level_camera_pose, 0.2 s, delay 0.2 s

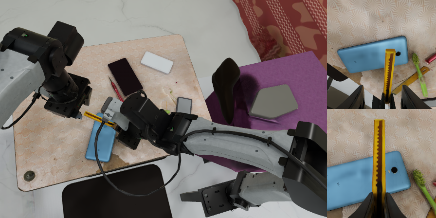R -48 641 197, -62 75 25, 38 1 92, 12. L -140 590 222, 18 98 -7, 35 0 94, 38. Camera 728, 13 92 37, 99 -14 0
R488660299438575525538501592012 L465648306518598493535500594038

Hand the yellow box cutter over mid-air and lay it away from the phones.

R486657298436573524534500594000 L466648305519598491535502594038
